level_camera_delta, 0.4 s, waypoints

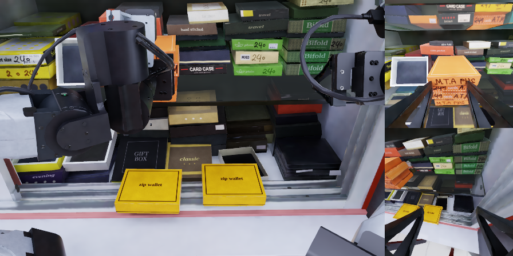R 238 175 416, -21 43 88, 98 8 20, 98. L -86 168 494, -3 1 100, 100 0 3, 62. Camera 495, 0 52 85, 100 1 0

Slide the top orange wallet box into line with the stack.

R500500500500500501499 L504496508501501500499
